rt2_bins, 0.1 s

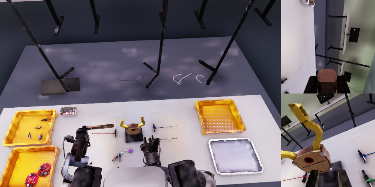R 295 -80 201, 96 15 -23, 3 -89 -45, 27. L 371 340 256, 92 4 -38, 38 2 92, 26. Camera -98 -22 1317, 57 -2 -82, -5 -100 -1

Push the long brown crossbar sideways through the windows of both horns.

0 128 128 128 128 128 128 108 128 128 128 128 128 128 255
